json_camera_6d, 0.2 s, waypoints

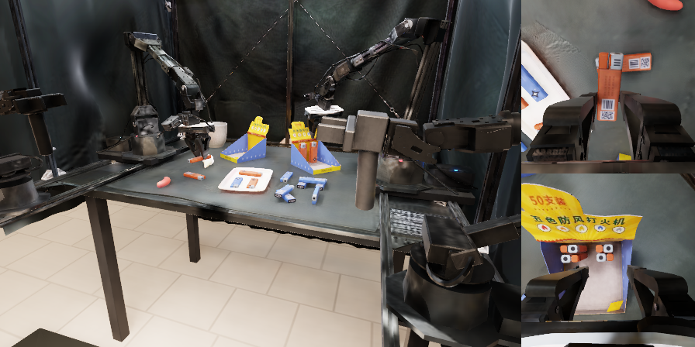R 224 -148 1180, -14 80 59, 91 -13 40, 45. L -203 -61 1043, 7 96 26, -77 -11 62, 24. Camera 350, 0 -95 -32
{"right": {"position": [0.224, -0.148, 1.180], "rotation": [-0.398, -0.587, 0.705, 0.907, -0.135, 0.399], "gripper": 0.045}, "left": {"position": [-0.203, -0.061, 1.043], "rotation": [-0.629, 0.249, -0.737, -0.774, -0.110, 0.624], "gripper": 0.024}}

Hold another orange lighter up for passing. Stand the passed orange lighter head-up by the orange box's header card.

{"right": {"position": [0.222, -0.168, 1.154], "rotation": [-0.425, -0.602, 0.676, 0.889, -0.138, 0.436], "gripper": 0.047}, "left": {"position": [-0.174, -0.079, 1.037], "rotation": [-0.499, 0.258, -0.827, -0.847, 0.056, 0.529], "gripper": 0.000}}
